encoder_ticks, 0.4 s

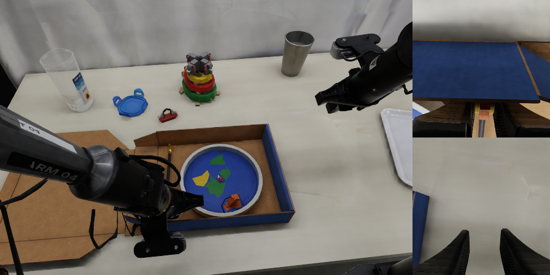R joints 5 81 -49 -1 38 -1, 319 -267 165, 41 5 -91, 13 -99 0, 28. L joints -56 101 -31 47 20 81, 185 111 29, 30 -3 -95, 4 100 -1, 16. Camera -49 37 548, 63 -4 -78, -9 -100 -2
2102,2965,1493,2033,2479,2038,28,1409,3193,1692,2581,2277,2971,16

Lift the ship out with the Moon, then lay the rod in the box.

2102,2965,1493,2033,2479,2038,29,1409,3193,1694,2581,2284,2964,30
